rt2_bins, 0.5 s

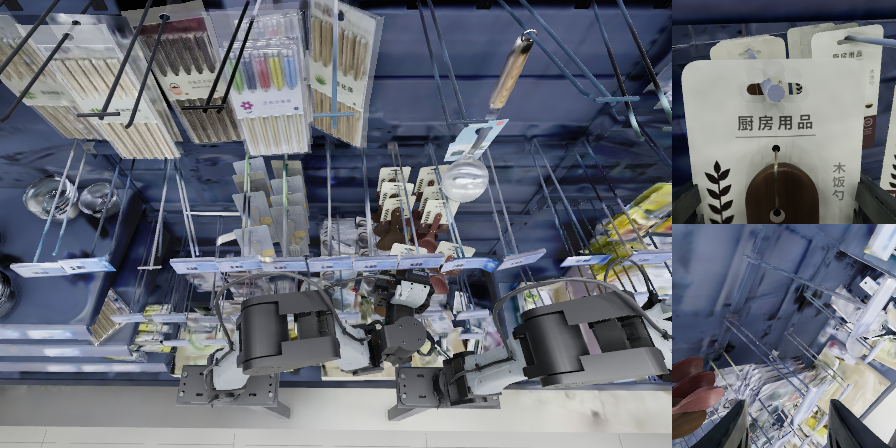R 136 -511 942, 69 4 -72, -63 -45 -63, 40. L 220 -138 964, 99 -15 -3, -15 -98 -9, 70. Camera -102 -6 1707, 49 1 -87, 1 -100 -1

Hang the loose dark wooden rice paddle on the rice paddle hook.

0 128 128 128 128 128 128 150 128 127 129 128 128 127 8
